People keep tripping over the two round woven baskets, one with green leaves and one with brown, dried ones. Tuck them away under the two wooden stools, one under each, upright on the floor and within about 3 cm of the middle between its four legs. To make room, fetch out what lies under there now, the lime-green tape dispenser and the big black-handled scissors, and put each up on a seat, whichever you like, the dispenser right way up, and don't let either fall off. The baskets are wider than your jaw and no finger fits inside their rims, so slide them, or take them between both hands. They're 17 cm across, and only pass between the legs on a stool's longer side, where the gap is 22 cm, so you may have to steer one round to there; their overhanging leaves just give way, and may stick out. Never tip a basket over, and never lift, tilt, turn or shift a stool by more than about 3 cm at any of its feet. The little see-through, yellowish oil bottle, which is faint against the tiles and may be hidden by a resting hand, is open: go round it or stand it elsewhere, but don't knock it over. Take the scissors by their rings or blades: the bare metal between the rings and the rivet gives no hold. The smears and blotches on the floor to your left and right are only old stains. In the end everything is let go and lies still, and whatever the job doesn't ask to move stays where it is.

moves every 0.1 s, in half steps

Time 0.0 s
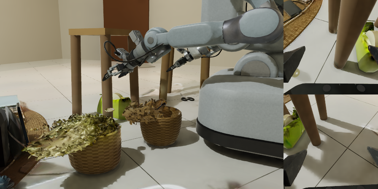C514 R536546592422557525530499595101e676470549 L465547509434559547559501581101e588493424

L521512513
L541524523498502498500
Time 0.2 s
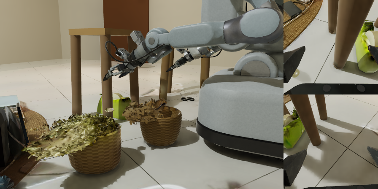C514 R536546592422557525530499595101e676470549 L467548510434559547559502581101e589493424

L571544543499506494500e506488483
L580550554501508496500e501490480
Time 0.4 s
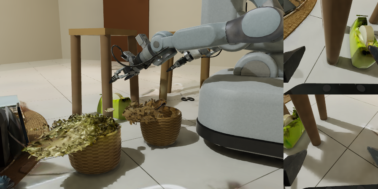C514 R536546592422557525530499595101e676470549 L473552515436560548560501580101e590492423

L581564577499510496500
L572572588499510496500
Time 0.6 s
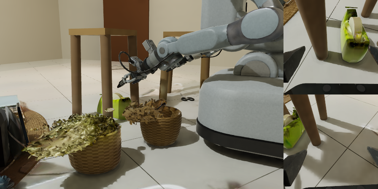C514 R536546592422557525530499595101e676470549 L481558523438561550563501578101e590493424

L536566595501510496500e456530529
L505564587498510498500e430538529
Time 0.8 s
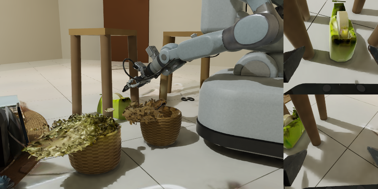C514 R536546592422557525530499595101e676470549 L484565532440561552565500576101e586496427

L484544566498508502500
L482532548498506502500
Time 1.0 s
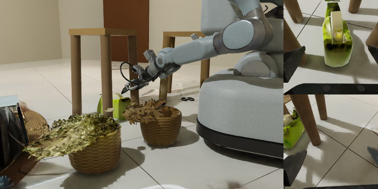C514 R536546592422557525530499595101e676470549 L482569538441561553567500574101e581499430

L487518525e466512510
L495506509e478504497
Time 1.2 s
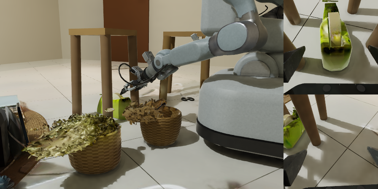C514 R536546592422557525530499595101e676470549 L481570541442561553568501574101e578500432

hold
hold
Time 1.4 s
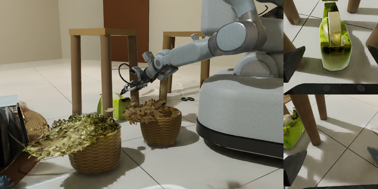C514 R536546592422557525530499595101e676470549 L481570541442561553568501573101e577500431

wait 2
L482516512500498500500
L466532528500496500500
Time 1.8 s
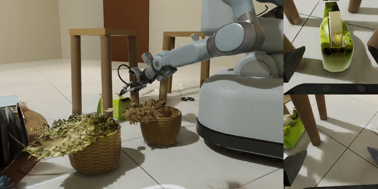C514 R536546592422557525530499595101e676470549 L479572542441561553567501574101e576501434

L457542539500494500500
L454550543498492500500e436522546
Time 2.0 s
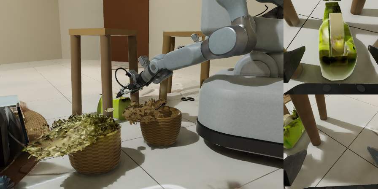C514 R536546592422557525530499595101e676470549 L475576546440561551565501576101e572503439

L455550539498492500500e430518540
L457544537498496500500
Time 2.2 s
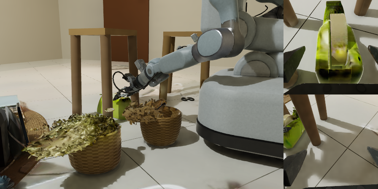C514 R536546592422557525530499595101e676470549 L470580550438561549563501577101e565505443

L470538528
L479528524500496500500
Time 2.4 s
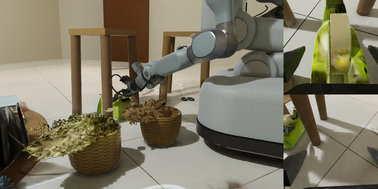C514 R536546592422557525530499595101e676470549 L467584553438561548562501578101e562506447

L486520514e459502509
L491516511e454500498
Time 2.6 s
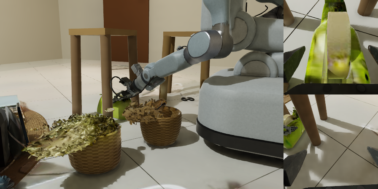C514 R536546592422557525530499595101e676470549 L466586554437561548561501579101e559506448

L491508505498502502460
L499502504500500500460
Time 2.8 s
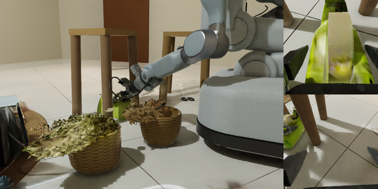C514 R536546592422557525530499595101e676470549 L465586554437561548561501579085e556506448

L502500502500500500460
L500500502500500500460
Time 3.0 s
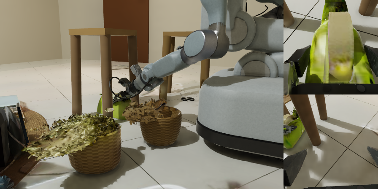C514 R536546592422557525530499595101e676470549 L465586554437561548561502579078e556506448

L502500502500500500460
L502500502500500500460
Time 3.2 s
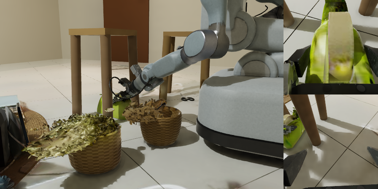C514 R536546592422557525530499595101e676470549 L465586554437561548561502579078e556506448

L504486499
L509472495
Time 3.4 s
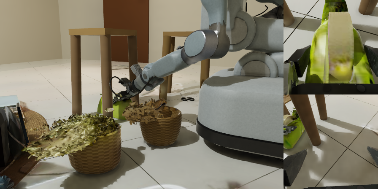C514 R536546592422557525530499595101e676470549 L466586554438563547561502579078e557506447

L511458493
L504442497e489492462
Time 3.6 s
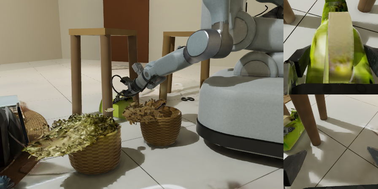C514 R536546592422557525530499595101e676470549 L468584552438564546561502579078e558505444

L496452503e481494473
L493468511
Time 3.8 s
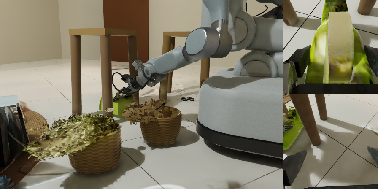C514 R536546592422557525530499595101e676470549 L468581551438563547561502579078e556505442

L492480513
L493482509
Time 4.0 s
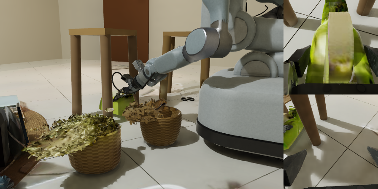C514 R536546592422557525530499595101e676470549 L468581552438563547561502579078e556505442

L491482509
L491482509
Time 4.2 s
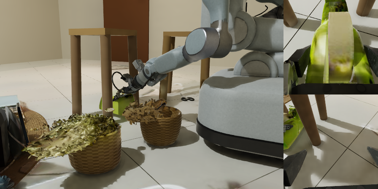C514 R536546592422557525530499595101e676470549 L468580552438563547561502579078e556505442

L493486507
L495490505
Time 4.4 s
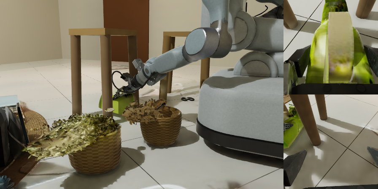C514 R536546592422557525530499595101e676470549 L468579552438562547561502579078e556505442

L496494501
L498496502
